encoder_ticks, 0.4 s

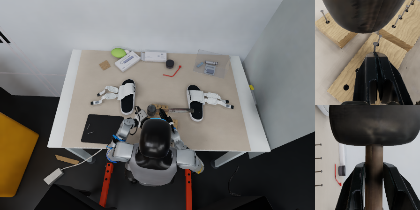R joints -9 -27 41 -32 -74 18 5, 282 -5 134, 83 54 12, -11 -6 99, 20. L joints -10 26 -5 -43 -4 67 -46, 254 61 54, 51 -67 -54, -78 -62 4, 1. Camera -175 -16 1037, 48 3 -88, 10 -99 2
1943,1739,2518,1679,1209,2256,2110,20,1938,2339,1996,1555,1997,2811,1528,1

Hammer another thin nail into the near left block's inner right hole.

1944,1739,2516,1677,1209,2262,2111,0,1984,2325,2002,1595,1967,2682,1582,0
